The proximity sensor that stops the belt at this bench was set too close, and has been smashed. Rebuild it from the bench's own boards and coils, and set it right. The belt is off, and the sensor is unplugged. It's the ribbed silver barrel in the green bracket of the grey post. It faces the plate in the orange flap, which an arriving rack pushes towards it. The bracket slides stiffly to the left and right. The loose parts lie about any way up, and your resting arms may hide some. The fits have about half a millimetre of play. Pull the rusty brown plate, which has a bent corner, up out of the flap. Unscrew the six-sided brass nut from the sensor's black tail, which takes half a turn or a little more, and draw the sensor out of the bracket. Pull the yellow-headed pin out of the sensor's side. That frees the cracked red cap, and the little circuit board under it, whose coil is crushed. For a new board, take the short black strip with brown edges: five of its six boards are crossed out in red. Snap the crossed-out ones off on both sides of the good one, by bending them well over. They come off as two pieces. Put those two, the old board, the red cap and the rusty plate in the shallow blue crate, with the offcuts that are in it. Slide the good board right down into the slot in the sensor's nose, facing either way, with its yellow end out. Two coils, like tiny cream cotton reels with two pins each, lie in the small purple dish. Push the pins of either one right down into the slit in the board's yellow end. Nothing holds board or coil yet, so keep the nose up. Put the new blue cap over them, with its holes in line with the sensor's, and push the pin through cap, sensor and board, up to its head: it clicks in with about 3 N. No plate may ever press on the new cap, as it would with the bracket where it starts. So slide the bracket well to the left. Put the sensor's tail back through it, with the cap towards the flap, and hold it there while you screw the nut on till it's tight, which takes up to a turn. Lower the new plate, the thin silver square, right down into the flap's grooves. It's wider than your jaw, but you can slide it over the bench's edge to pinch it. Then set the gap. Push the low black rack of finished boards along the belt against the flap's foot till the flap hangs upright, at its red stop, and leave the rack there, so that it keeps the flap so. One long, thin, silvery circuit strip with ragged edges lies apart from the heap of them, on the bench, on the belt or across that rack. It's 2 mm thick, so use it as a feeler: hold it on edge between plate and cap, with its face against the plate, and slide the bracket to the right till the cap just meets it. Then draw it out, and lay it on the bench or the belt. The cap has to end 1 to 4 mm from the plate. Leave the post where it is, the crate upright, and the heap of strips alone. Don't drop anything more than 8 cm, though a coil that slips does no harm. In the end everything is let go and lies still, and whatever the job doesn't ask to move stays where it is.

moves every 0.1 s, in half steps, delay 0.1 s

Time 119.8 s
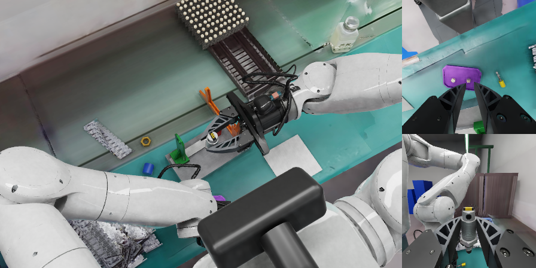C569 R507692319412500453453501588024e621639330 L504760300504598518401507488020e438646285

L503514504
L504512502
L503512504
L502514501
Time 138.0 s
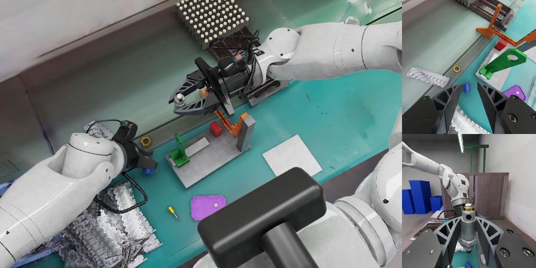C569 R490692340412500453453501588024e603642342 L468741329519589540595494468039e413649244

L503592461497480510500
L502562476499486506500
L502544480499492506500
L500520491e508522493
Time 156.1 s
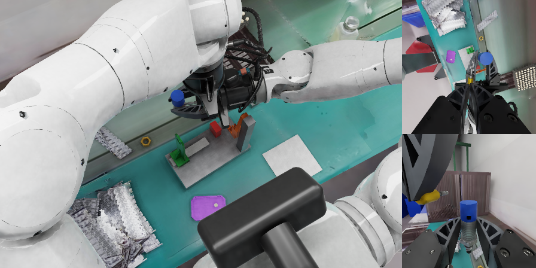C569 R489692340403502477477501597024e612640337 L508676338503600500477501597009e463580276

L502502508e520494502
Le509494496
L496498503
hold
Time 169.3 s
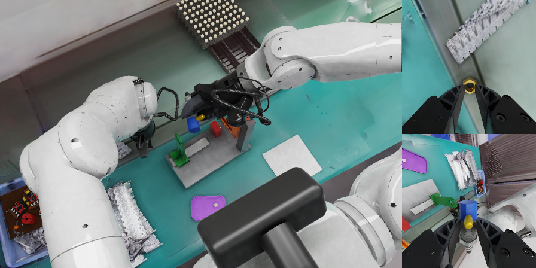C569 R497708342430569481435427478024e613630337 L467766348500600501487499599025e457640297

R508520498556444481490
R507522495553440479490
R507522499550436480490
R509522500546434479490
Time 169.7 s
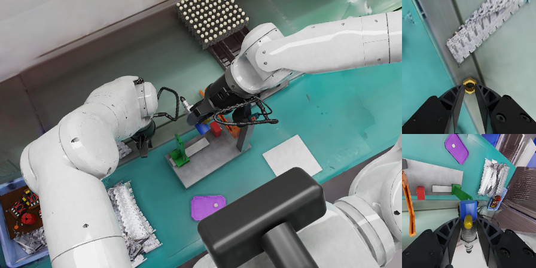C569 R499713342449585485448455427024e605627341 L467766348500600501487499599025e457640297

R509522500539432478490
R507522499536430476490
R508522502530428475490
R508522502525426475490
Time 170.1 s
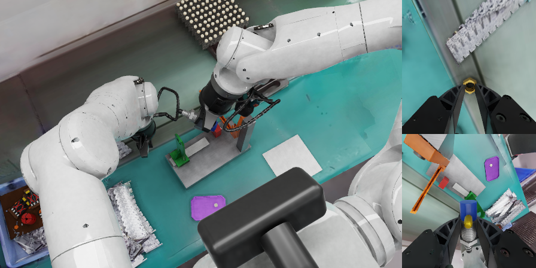C569 R502718342471595488488484402024e592621345 L467766348500600501487499599025e457640297

R509524505525426475490e398438508
R510524503524424472490e385426498
R515530506524428472490
R511538506522434476490
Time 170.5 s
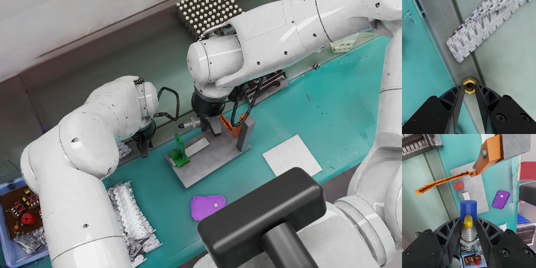C569 R504723343494600495539498408024e574612346 L467766348500600501487499599025e457640297

R506540501513460484490e423484490
R501538498506488494490e455500495
R501530503
R501522498
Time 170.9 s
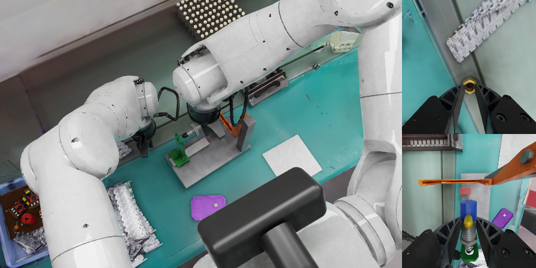C569 R505731343501600501554500416024e563610345 L467766348500600501487499599025e457640297

R498510499
R499504497
hold
hold
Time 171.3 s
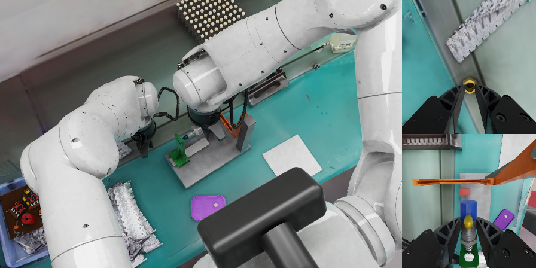C569 R505732343501600501554500416024e562611345 L467766348500600501487499599025e456639297

hold
L496480498
L493462496
L494446503499472490490
L499444506498444483490
L503460506496428477490
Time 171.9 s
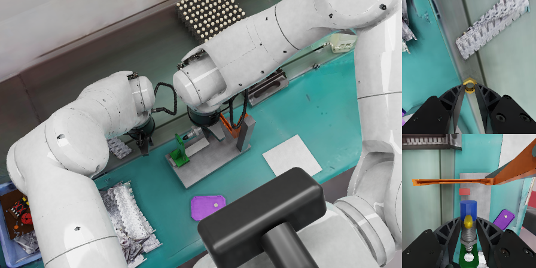C569 R505732343501600501554500416024e562611345 L468758347507600499468503595025e452635295

L511474506496422475490
L511484504495420472490
L512486502495420472490
L511486501494420474490
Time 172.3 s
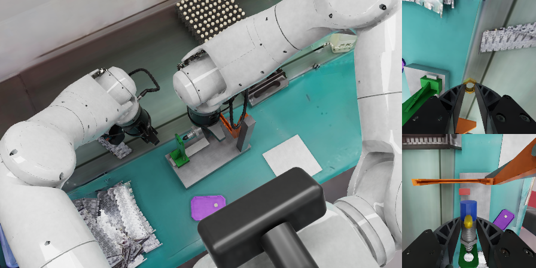C569 R505732343501600501554500416024e562611345 L471753349525597505423516562025e441636288

L513486501495420472490
L514486499491422470490e439534441
L512486495487422470490e446538441
L512486495483422468490
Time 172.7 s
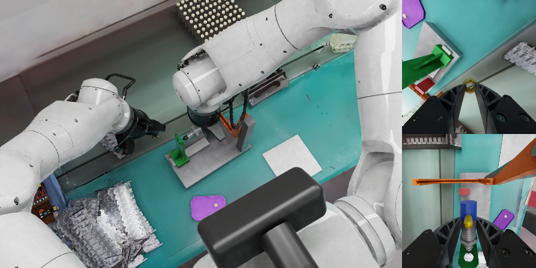C569 R505732343501600501554500416024e562611345 L475750350537591517407536509025e430641279

L512488495483424465490
L509488496479428463490
L508488493474430460490
L507486492472432459490
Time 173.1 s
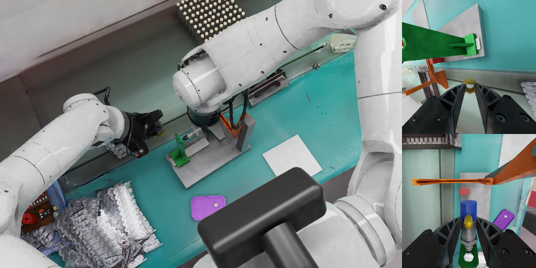C569 R505732343501600501554500416024e562611345 L478747349549583527430556456025e424647270

L506488489471434457490e480536450
L504488489468436455490e481538451
L503490486464438453490
L502490483461442451490
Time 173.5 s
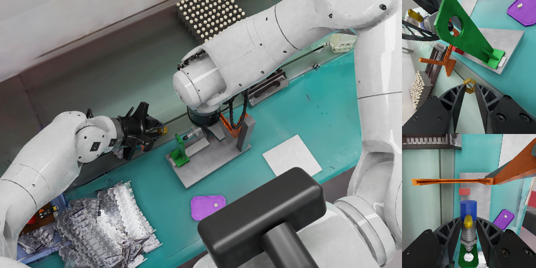C569 R505732343501600501554500416024e562611345 L480743348561571535479557420025e420652261

L501490482461444451490
L497490480458448452490
L497488476456452448490
L495488477454454447490e498536453
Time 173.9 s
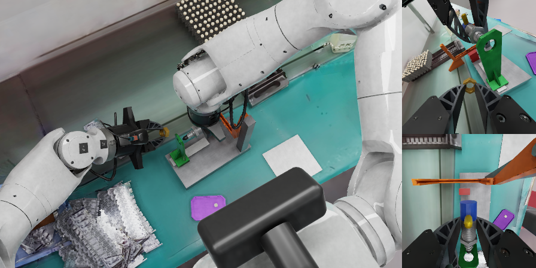C569 R505732343501600501554500416024e562611345 L482740345571558540530528409025e419657254

L493492476452456446490e499538452
L495492472449458444490
L494492469448464446490
L492488473446470445490
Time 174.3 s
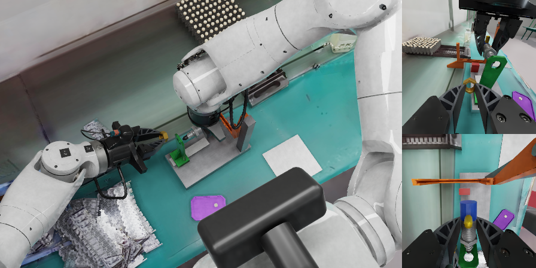C569 R505732343501600501554500416024e562611345 L481737340579543544557477421025e419663247

L492488473444472444490
L492488473442476443490
L492490468443480441490e514534478
L492488473445480442490e515536476
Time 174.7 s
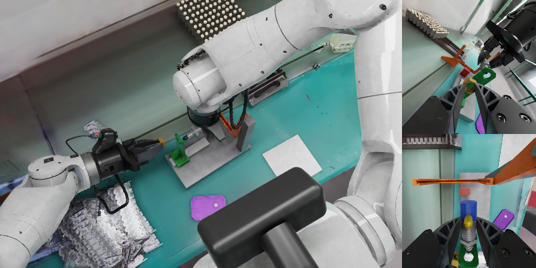C569 R505732343501600501554500416024e562611345 L480733335586527543547426451025e420667243

L498488471444480440490
L496488470444482440490
L495490472443482441490
L499490477448482446490
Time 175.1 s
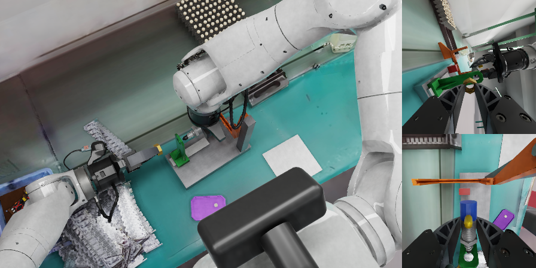C569 R505732343501600501554500416024e562611345 L479730330587507549512401493025e422672239

L504492480452484451490e509518464
L517496494473492474490e509516480
L524500506492498493490
L515496510
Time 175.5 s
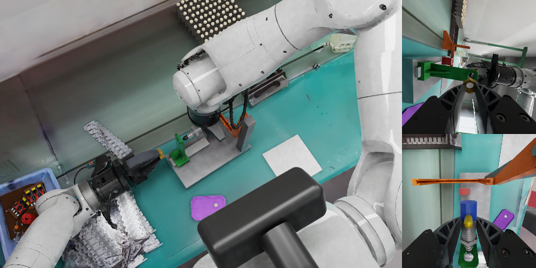C569 R505732343501600501554500416024e562611345 L482729328584500554491401515025e424675235

L507496504
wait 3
R498500499
R495500497
R493500496
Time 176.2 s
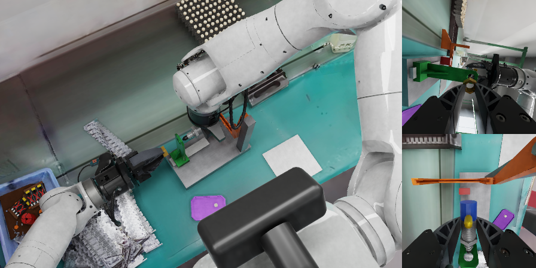C569 R504732342501600501554500416024e561611345 L483729329584500554490402514025e424675235

R494500499
R496500500
R496500500
R494500499e485492494
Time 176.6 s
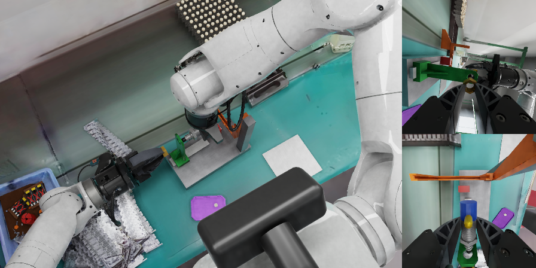C569 R503732341501600500554500416024e560611345 L483729329584500554490401514025e424675235

R494500499e482490492
R494500503
R495500502
R495500502
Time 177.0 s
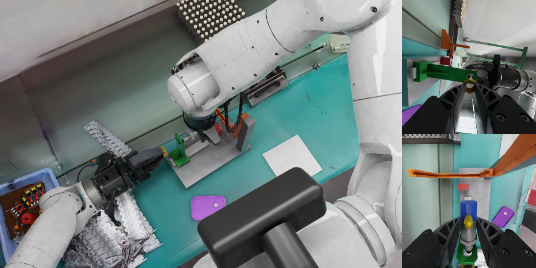C569 R502732340501600501554500416024e558611344 L483729329584500554491401514025e424675235

R494498499
R494498499
R493500501
R495500502
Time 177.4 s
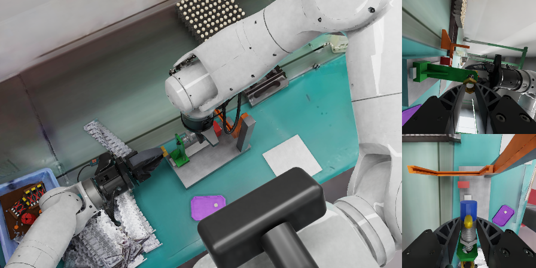C569 R501732340501600500554500416024e557610344 L483729329584500554491401514025e424675235

R494500499e485492494
R492500498e483492493
R492498498
R492498498
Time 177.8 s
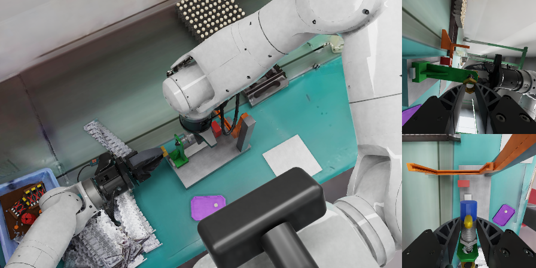C569 R500732339501600501554500416024e555610344 L483729329584500554491401514025e424675235

R490498497
R488498493
R486498492
R500500500500500500490
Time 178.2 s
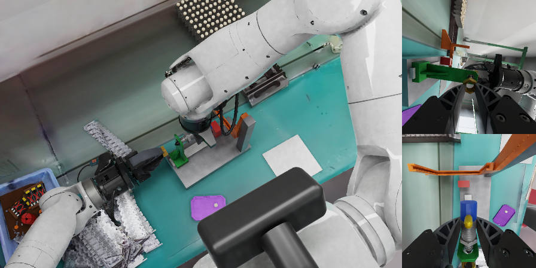C569 R500732339502600502554500416024e554610343 L483729329584500554491401514025e424675235

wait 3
R500500500
R504502502498498504490
R500500500
R497500496
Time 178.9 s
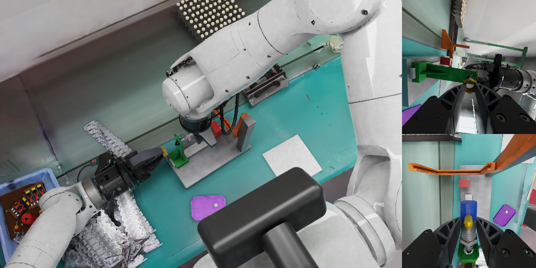C569 R500733340501600501555500416024e555610343 L483729329584500554491401514025e424675235

R496500495
R494500494
R492500493
R489500491
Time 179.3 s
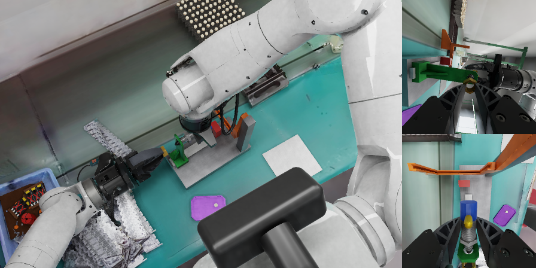C569 R500733340501600502554501416024e554610343 L483729329584500554491401514025e424675235

R487500491e483496493
R485500490e483494493
R500500500500500500490
hold
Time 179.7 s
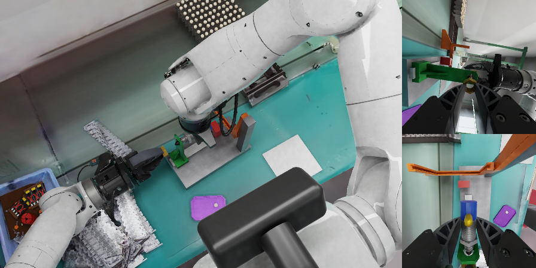C569 R500733340503600502554500416024e553609343 L483729329584500554491401514025e424675235

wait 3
R500498500
R500494500
R502494501499498502490
R501492503
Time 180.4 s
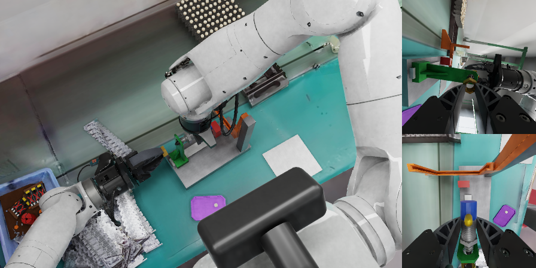C569 R500732339501600501554500416024e553609343 L483729329584500554491401514025e424675235

R502496501
R499498502
R496500500
R494500499
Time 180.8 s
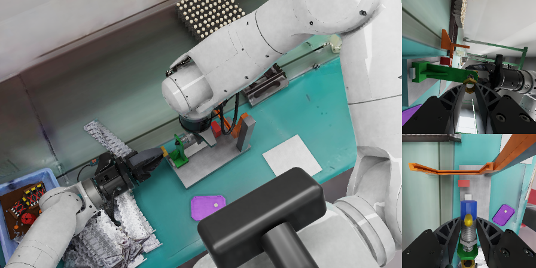C569 R500732339502600501554500416024e553608342 L483729329584500554491401514025e424675235

R493500496
R491498495
R488498493
R488498493
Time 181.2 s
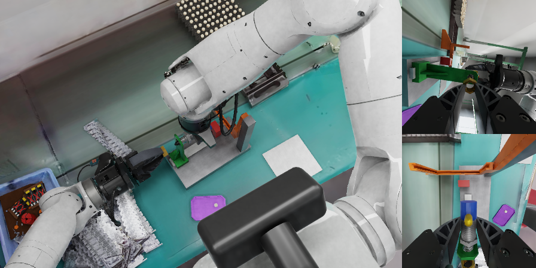C569 R500732339502600502554500416024e553608342 L483729329584500554491401514025e424675235

R486498492
R484498491
R485498490
R492500493
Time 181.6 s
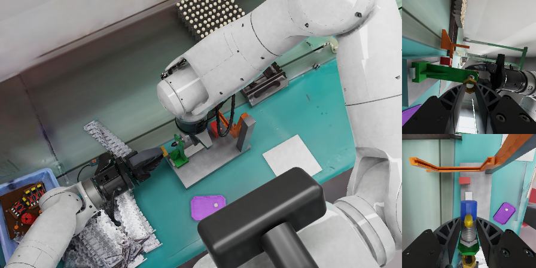C569 R498732338501600502554501416024e552609342 L483729329584500554491401514025e424675235

R494500494
R494500494
R494500494
R494500494
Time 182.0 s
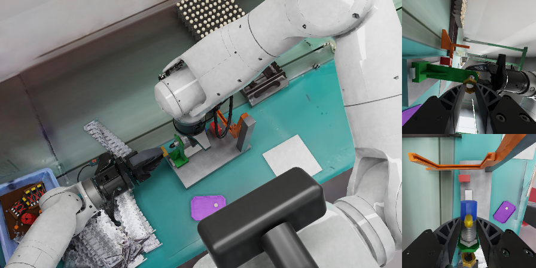C569 R497732338502600502554501416024e551609342 L483729329584500554491401514025e424675235

R490500492
R494500494e489494494
R492500493e488494493
R489498491
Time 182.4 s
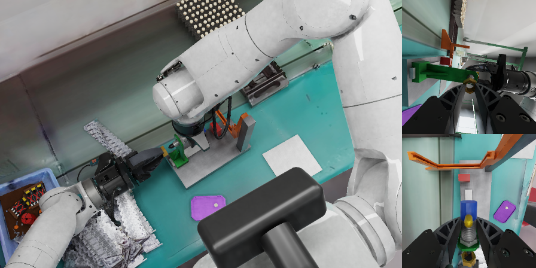C569 R496732337502600502554500416024e550609341 L483729329584500554491401514025e424675235

R489498491
R500500500500500500490
hold
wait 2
R498500499500500500505 L504500502500500500505
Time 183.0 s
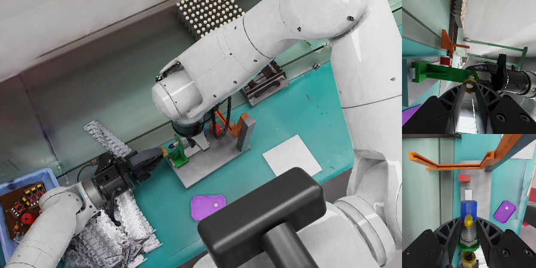C569 R496732337503600502554500416024e549608341 L483729329584500554491401514025e424675235

L505498503
L507498504
L508498507
L506498506
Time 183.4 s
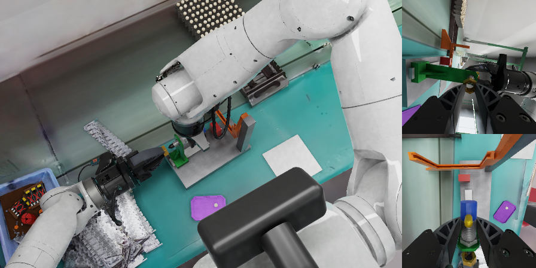C569 R496732337503600502554500416024e549608341 L483729329584500554491402515025e424675235

L509496505
L509496505
L509496505e494492511
Re490492492 L508496507e495490513
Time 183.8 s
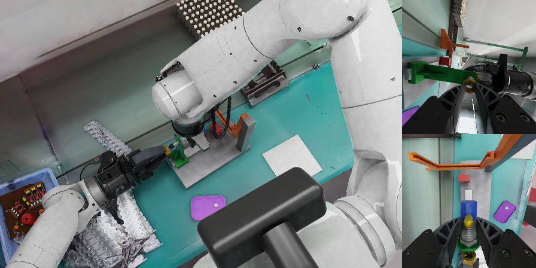C569 R496732337503600502554500416024e549608341 L484728330584500555490402514025e424675236

R496500498e490492492 L507498504
L509498505
L510502503
L511502504
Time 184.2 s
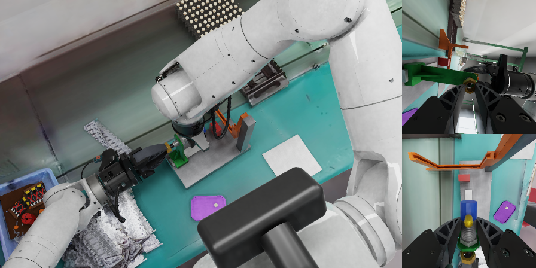C569 R496732337503600502554501416024e548607340 L485728331584500554491401514025e424674237

L508502502
L508502502
L508502502
L510500503
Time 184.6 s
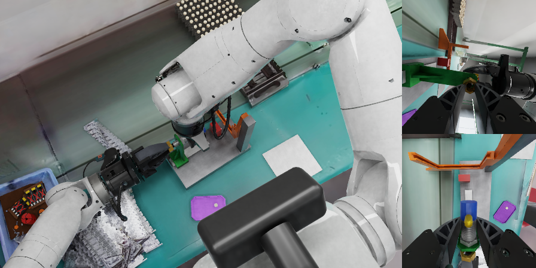C569 R496732337503600502554501416024e548607340 L486728332584500554491401514025e424674238

L510500503
L510500503
L510500503e497494510
L509500505e498494512
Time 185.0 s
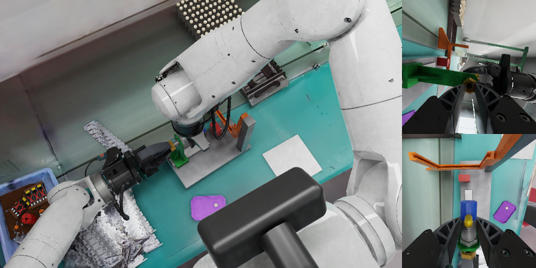C569 R496732337503600502554501416024e548607340 L488728332584500555490402514025e424674238

L511500506
R500500500 L500500500
L500500500
hold
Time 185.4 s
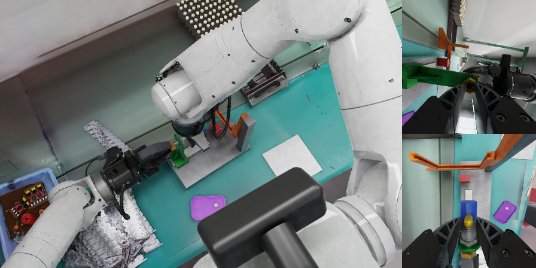C569 R496732337503600502554501416024e548607340 L487728332584500554490402514025e424674239

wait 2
L503500499
L502500496499500502500
L504500497
L504500500
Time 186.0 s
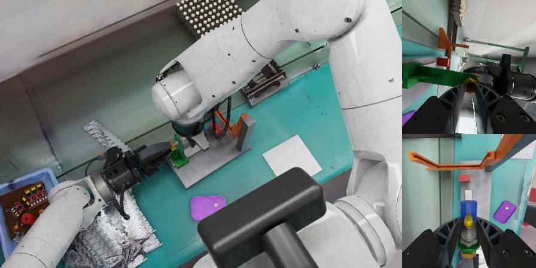C569 R496732337503600502554500416024e548607340 L488728332584501554491401515025e424674239

L505500503
L507498504
L507498504
L509500505
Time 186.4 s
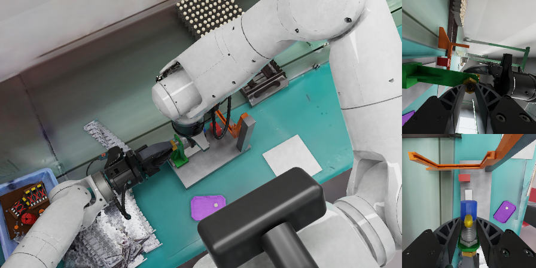C569 R496732337503600502554500416024e548607340 L489728333584501554491401515025e424674239

L507500504
L507500504
L505498503
L505498503
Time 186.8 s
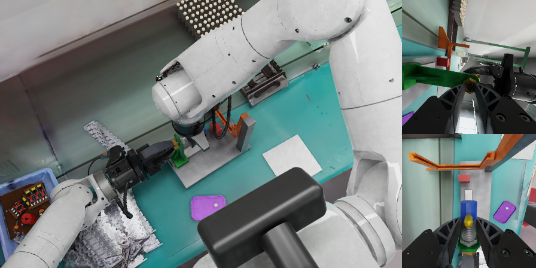C569 R497732338503600502554501416024e548607340 L489728333584501554491402515025e424674240

L500500500
hold
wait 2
R499500502500500500490
R497500501
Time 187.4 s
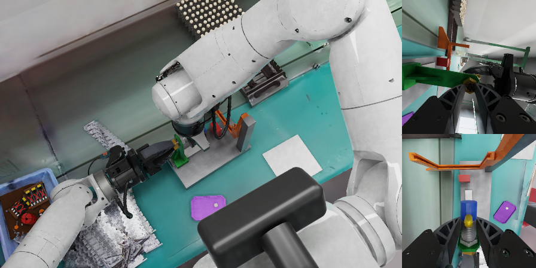C569 R496732338503600502554501416024e548607340 L489728333584501554491401515025e424674240

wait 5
L501498498
L501498498515500510500
L501500498531500522500
L499498497554502534500
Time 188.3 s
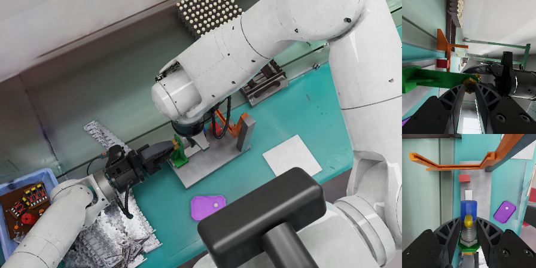C569 R496732338503600502554500416024e548607340 L489728333584501555499400503025e424674239

L499498497571502546500
L499500497574500548500
L503498499574500548500e508514486
L504498500574502548500e509516487
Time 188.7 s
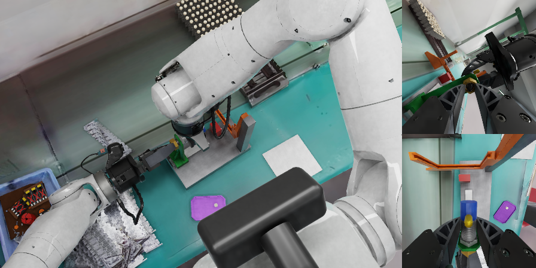C569 R496732337503600502554500416024e548607340 L489728333584502554533419452025e424674239

L505498503575502546500
L509500505575502546500
L511498506576500549500
L510498503574500548500
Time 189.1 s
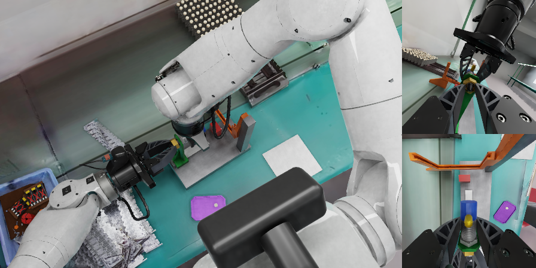C569 R497732338503600502554500416024e548607340 L490728334584501555553474419025e425676237

L505496498574502548500e508512486
L505494496561502538500e511516481
L504494497548500529500
L504496497535500519500
